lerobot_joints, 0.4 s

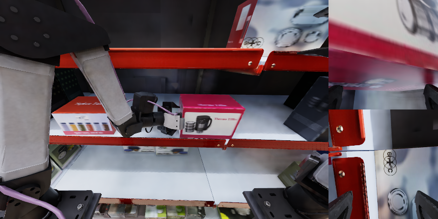R joints -57 33 64 -67 -71 -116, 178 -294 710, 94 29 -19, 22 -8 97, 65. L joints -44 115 35 62 14 71, 302 -38 403, 50 -82 -29, -48 2 -88, 86. Camera -94 29 691, 85 -1 -53, -1 -100 1
{"right_j1.pos": -57.1, "right_j2.pos": 33.2, "right_j3.pos": 63.9, "right_j4.pos": -66.6, "right_j5.pos": -70.8, "right_j6.pos": -116.3, "right_grip.pos": 73, "left_j1.pos": -44.0, "left_j2.pos": 114.6, "left_j3.pos": 34.9, "left_j4.pos": 62.2, "left_j5.pos": 14.0, "left_j6.pos": 71.1, "left_grip.pos": 96}

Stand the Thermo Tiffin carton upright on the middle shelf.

{"right_j1.pos": -60.0, "right_j2.pos": 42.9, "right_j3.pos": 72.4, "right_j4.pos": -62.4, "right_j5.pos": -71.5, "right_j6.pos": -114.5, "right_grip.pos": 73, "left_j1.pos": -50.5, "left_j2.pos": 118.9, "left_j3.pos": 43.9, "left_j4.pos": 58.1, "left_j5.pos": 8.5, "left_j6.pos": 68.4, "left_grip.pos": 96}
